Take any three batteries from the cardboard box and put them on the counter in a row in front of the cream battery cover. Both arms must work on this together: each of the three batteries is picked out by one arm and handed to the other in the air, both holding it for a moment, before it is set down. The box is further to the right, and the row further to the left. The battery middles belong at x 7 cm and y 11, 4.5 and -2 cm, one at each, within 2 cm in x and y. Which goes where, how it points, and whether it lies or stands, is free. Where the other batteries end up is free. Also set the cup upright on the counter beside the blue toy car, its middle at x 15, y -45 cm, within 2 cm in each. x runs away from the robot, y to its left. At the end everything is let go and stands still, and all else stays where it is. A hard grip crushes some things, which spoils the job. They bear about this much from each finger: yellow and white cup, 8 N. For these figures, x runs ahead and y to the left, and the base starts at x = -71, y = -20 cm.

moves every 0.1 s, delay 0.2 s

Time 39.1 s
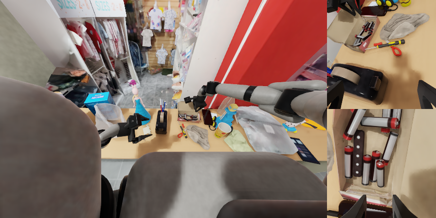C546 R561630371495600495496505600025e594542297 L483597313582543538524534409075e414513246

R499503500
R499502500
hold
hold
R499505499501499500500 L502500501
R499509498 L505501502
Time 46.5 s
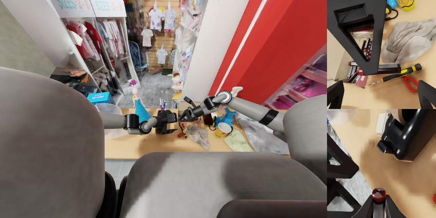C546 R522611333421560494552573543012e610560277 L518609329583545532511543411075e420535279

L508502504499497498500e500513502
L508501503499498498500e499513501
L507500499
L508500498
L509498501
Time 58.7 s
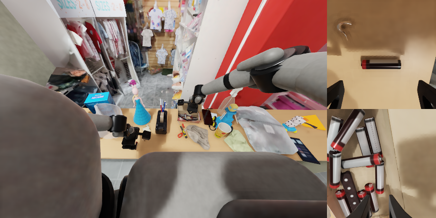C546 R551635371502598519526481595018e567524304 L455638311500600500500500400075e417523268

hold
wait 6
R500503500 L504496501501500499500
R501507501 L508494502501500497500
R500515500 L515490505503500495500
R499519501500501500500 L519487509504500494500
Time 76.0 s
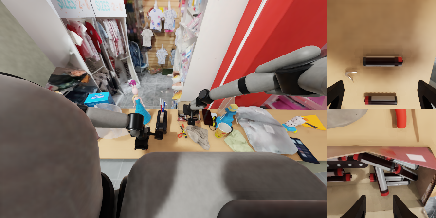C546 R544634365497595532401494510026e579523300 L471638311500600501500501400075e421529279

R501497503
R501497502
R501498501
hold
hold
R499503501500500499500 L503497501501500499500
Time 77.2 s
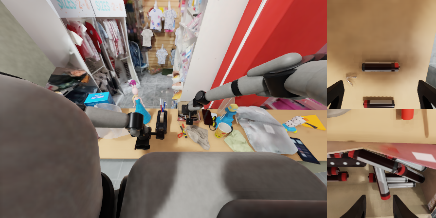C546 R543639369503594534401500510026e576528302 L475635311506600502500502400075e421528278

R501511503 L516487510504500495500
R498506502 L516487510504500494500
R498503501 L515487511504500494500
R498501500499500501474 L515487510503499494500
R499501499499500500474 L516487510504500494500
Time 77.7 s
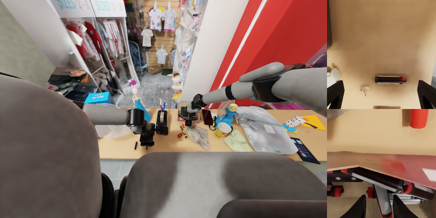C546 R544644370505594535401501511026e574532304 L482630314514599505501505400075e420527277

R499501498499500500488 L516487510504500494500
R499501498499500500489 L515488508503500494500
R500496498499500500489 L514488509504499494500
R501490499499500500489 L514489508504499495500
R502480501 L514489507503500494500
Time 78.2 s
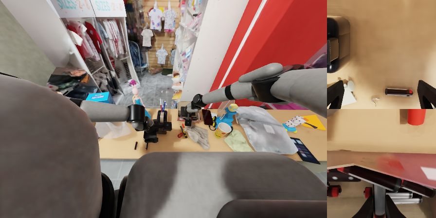C546 R544644371504594534401500511011e574532304 L489625317523597510502510401075e420527277

R503473503499502501490 L514490507503500494500
R504474502496508502490 L512491507503500494500
R502478498493513504490 L512491506503500494500e502494501
R499483494492515506490 L511491506503499494500e502493501
R499485493491516506490 L508491508504499495500
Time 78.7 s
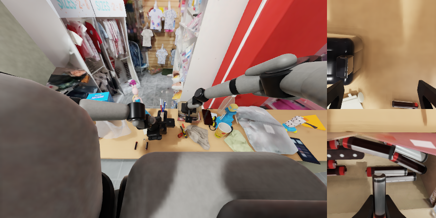C546 R544635371503596529402498519011e576527303 L496621319533594513503513401075e419526276

R500486493490517506490 L507493509504499496500
R499485494491517506490 L507493508503499495500
R499486494491517506490 L507493507503499494500
R500486493491517506490 L507493508503499494500
R497489491491517506490 L507494506503499495500
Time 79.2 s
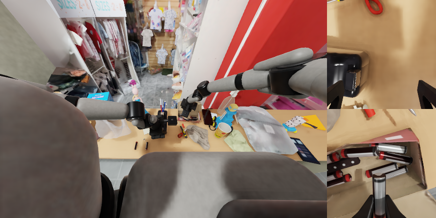C546 R542629367499599512412493547011e578525301 L500618321540590518505517402075e419525276

R497492489491517506490 L507493506503499495500
R495493488491517506490 L507493505503499494500e501496499
R495493488490517506490 L508493506503500494500e501495499
R495494487490517506490e512502495 L504495506504500495500
R495494487491518506490e513502494 L503495508504499495500
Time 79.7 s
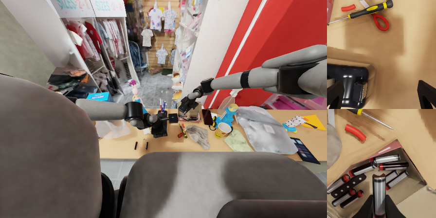C546 R539625362489599498430494571011e582524300 L504615322549585520507520402075e419525275

R496496485490518507490 L503496505503499495500
R496496485489517506490 L503498504503499495500
R495494487490517506490 L502497505503499495500
R493494487490517506490 L502497505503499495500
R494494487490517507490 L501497506503499496500
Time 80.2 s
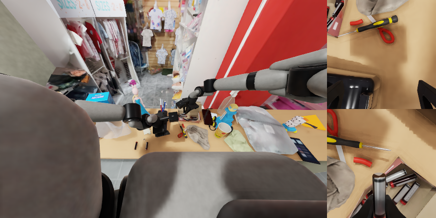C546 R536622357476596487454500589011e587525298 L507613323557579524509523403075e418525274

R495494486490517507490 L501498506503498496500
R495494486490517506490 L501498506503498495500
R495494487490517506490 L501498506503499495500e501498500
R494493488491517506490 L500498506504499495500e501498501
R494494488491517506490 L500498505504499496500
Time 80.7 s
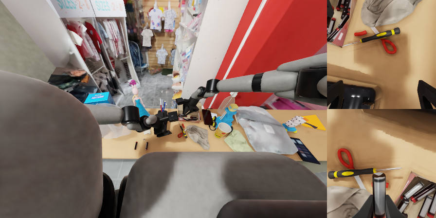C546 R533620351463591481478512597011e590524295 L508611323562573527511525404075e417526273

R494494488490517507490 L502497505503499495500
R494494488490517507490 L501498505503499495500
R495494487490518506490 L500500505503499495500
R495494487490518506490 L500499505503499495500
R494493488490517506490 L499499505503499496500
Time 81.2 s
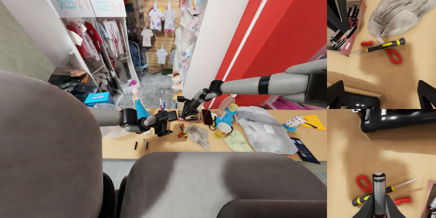C546 R529617344446582480507528596011e595525292 L510610324569565530514529405075e417527273

R495494488490517506490 L500498505503499496500
R495494488490517507490e514506489 L500498505503498495500
R496494488490517506490e515507488 L500498505503498495500
R497496488490517506490 L499498506503499495500
R497497488490517506490 L500498507503499495500
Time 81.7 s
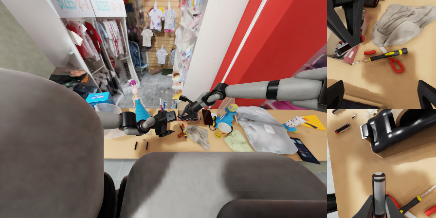C546 R525614339432572486530545584011e600527288 L512609324575558533517530406075e417529272

R497496490490517506490 L500498507504498495500
R497495490490516506490 L501498505504499495500
R497495491490516506490 L501498505503499495500
R497495492491515506490 L500498506503499496500
R498497494493510504490 L500498505502499497500
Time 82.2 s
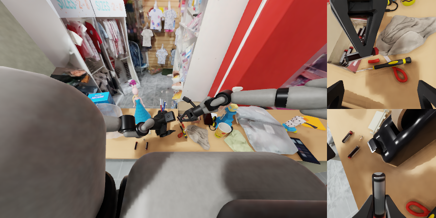C546 R523613335422563496546561565011e605529283 L513608325579550535521532408075e416531272

R498497494494510504490 L500498505502499497500
R497496493493512505490 L501497506503499496500
R497497491493511505490 L501498505503499497500
R499499493494508503490 L500499504
R499498495495507503490 L500499504502499498500
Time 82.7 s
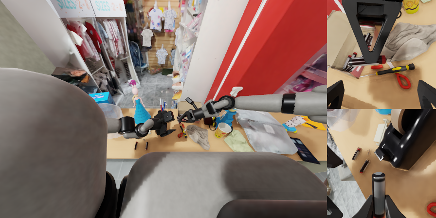C546 R522611333418557505551571549011e607530280 L514607326582545537523533409075e416533272

R499498497497504502490 L500499504e498507498
R500500496 L499500504e498506498
R500500497
R500500497 L501498499
R500500497 L501498499
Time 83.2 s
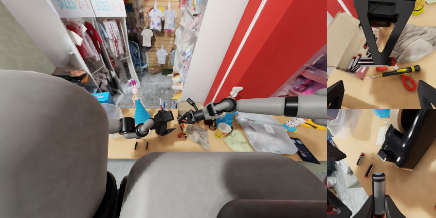C546 R521611332417555507552573544011e608530279 L513607328582543539525535410075e416535272

R500499497 L501498499
R500499498 L501498499
hold
hold
hold
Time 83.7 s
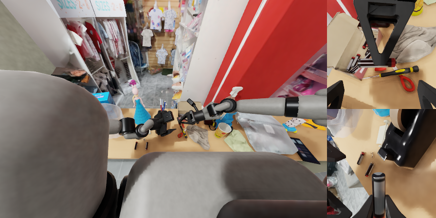C546 R521611331417555507552574543011e608530279 L514607327582542538525535409075e416535272

hold
L500498501
L500498501
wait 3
R500499500500500500508 L502500502
L504501503
L507503505
L510504506
L508506508
L507506508
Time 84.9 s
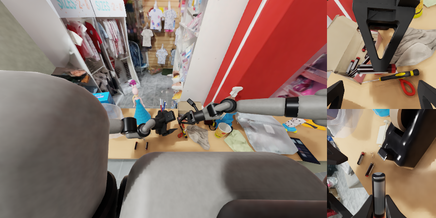C546 R521611331417555507552574542012e608530279 L517607328583542538524535409075e416537274

L506505508
L506504507e501512504
L505505507e501512503
L506506502
L507504499
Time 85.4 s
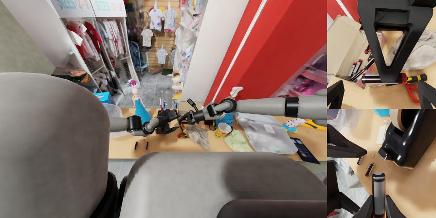C546 R521611331417555507552574542012e608530279 L519609333582542540526536410075e418542277

L506504501
L504505503
L503504504
L502504503500499501460
L502503503500499501460e500508499
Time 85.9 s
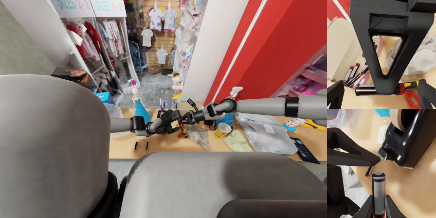C546 R521611331417555507552574542012e608530279 L523610332583542538524535409075e419545279

L500503503500499500460e499507498
L499502501499499500460
R499498499 L498501501499500501460
R499498499 L499501501500500500460
R499498499 L498501501
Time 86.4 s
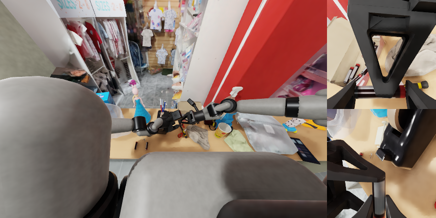C546 R522612332417555508553573542012e608530279 L524611333582542539525535410049e419547279

R499498500
R499498500
hold
hold
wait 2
R501498500500500500520
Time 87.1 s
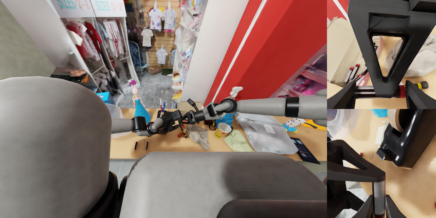C546 R522612332417555508553573542012e608530278 L524611333583541539525535410049e419547279

R501498499500500500520
R504497500501501500513
R507495501 L501497498499500501490
R515492501 L494494496497501505490
R520489501 L487491494496501509490
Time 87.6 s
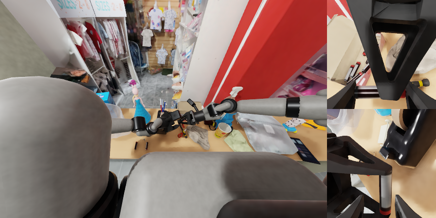C546 R522611331416554507552574542031e609529278 L523612333582542539525535410049e419546278

R522488500 L480492492495501514490
R521489500 L476497489493501517490
R518491500 L478505486492501518490
R516493500 L481512486492501518490
R514493500 L483518483492502518490
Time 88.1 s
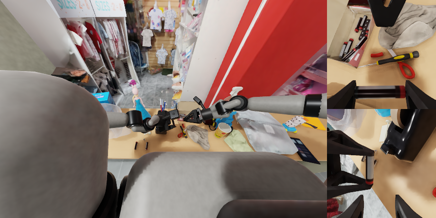C546 R529606330416553508551575541031e610524273 L514612330570563534518531406049e417537276

R513494500 L485517483492502517490
R512494501 L486516483492502517490
R512495500 L486516483492502517490
R511495501 L487516483492503517490
R512495501 L485517483491502517490
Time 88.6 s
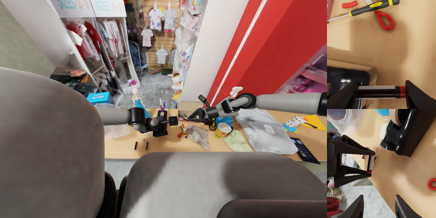C546 R535602330416553508551575541031e611521269 L502624322543588521508520402049e420533279

R511494501 L484518484492502518490
R512494501 L482519485492501518490
R510495501 L484519484492501517490
R509496502 L483519485492502517490
R506498502 L485522488493502513490
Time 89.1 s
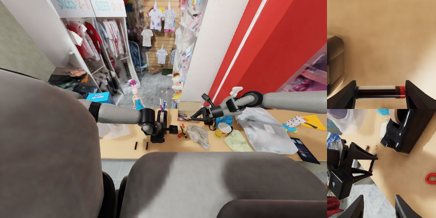C546 R539600329416553508551575541031e612519266 L494634314513599508502507400049e425535286

R504499503 L488523492496501508490
R504499503 L491523495498500504490
R504499503 L493522495
R504499503 L497515498
R504499503 L499510499
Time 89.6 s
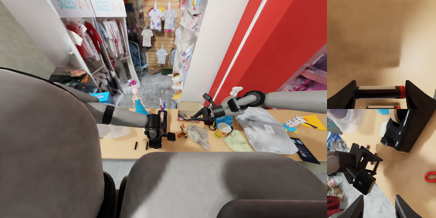C546 R539599329416553507551575541031e612518265 L488645311500600500500500400049e430541291

R503499502 L501505499500501500528
R502499502 L500502499500500500528
L500496499500500500525
L500492499500500500506
L500477500
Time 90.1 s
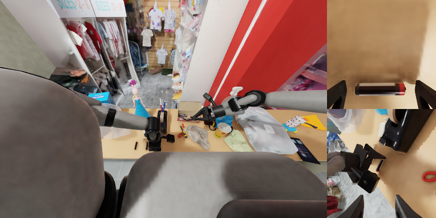C546 R540599329416554508552575542031e612518265 L487648311500600500500500400072e430542291

L500466500
L500472501
L498477501
L499477500
L500477501
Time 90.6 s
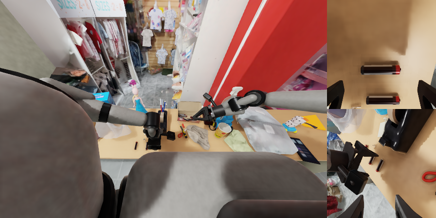C546 R540599329416554508552574542031e612518265 L487638310500600500500500400075e429536289

L500481502
L501484500
L501487501
L501489500
L500489500
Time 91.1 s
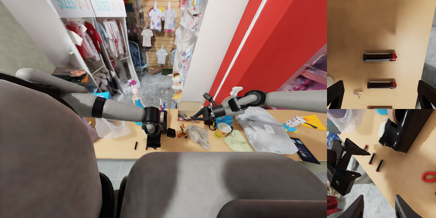C546 R540599329416554508552574542031e612518265 L487630310500600501500501400075e428530288

L501488500
L501488501
L501489500
L501492499
L501495499
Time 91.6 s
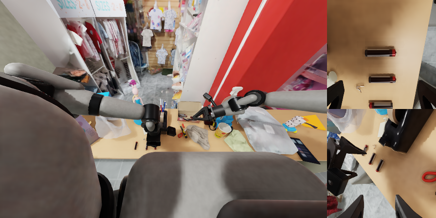C546 R540599329416554508552574542031e612518265 L487627310500600500500500400075e428528287

L501496500
L501496500
L501496500
L500497500
L500498500
L500498500
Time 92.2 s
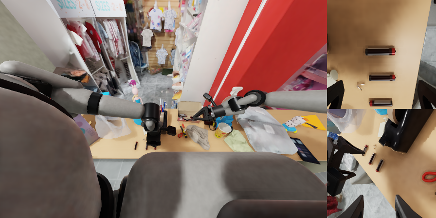C546 R540599329416554508552574542031e612518265 L487626310500600500500500400075e428527287

L501498500
hold
hold
hold
hold
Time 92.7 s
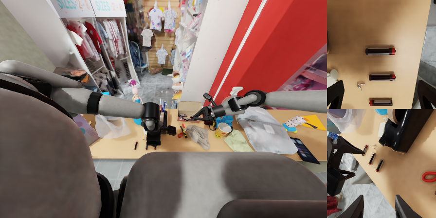C546 R540599329416554508552574542031e612518265 L487626310500600500500500400075e427527287

hold
hold
hold
hold
hold
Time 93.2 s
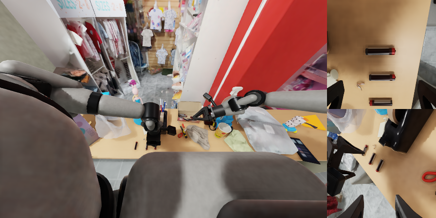C546 R540599329416554508552574542031e612518265 L487626310500600500500500400075e427527287

hold
hold
hold
hold
hold
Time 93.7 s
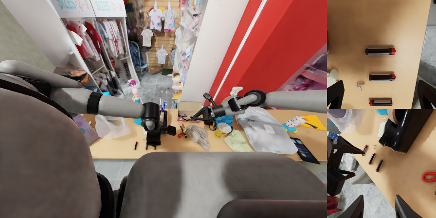C546 R540599329416554508552574542031e612518265 L487626310500600500500500400075e427527287

done
